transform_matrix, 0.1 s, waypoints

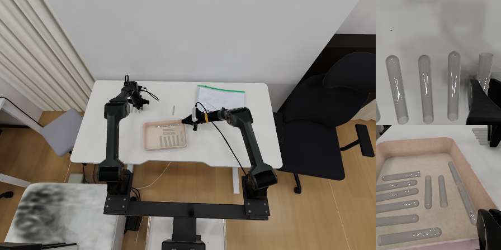R 392 35 54, -2 94 -35, 100 1 -1, 4. L 505 329 15, 0 -1 -100, -5 -100 1, 11. Camera -187 -24 1106, 47 3 -88, 4 -100 -1
right matrix: 0.007 1.000 -0.017 0.392 0.351 0.014 0.936 0.035 0.936 -0.013 -0.351 0.054; gripper: 0.004
left matrix: 0.999 -0.046 -0.001 0.505 -0.046 -0.999 -0.014 0.329 0.000 0.014 -1.000 0.015; gripper: 0.011

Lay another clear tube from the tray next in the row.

right matrix: 0.006 1.000 -0.017 0.390 0.380 0.014 0.925 0.033 0.925 -0.012 -0.380 0.046; gripper: 0.003
left matrix: 0.999 -0.035 0.004 0.506 -0.035 -0.999 -0.003 0.338 0.004 0.003 -1.000 0.015; gripper: 0.024
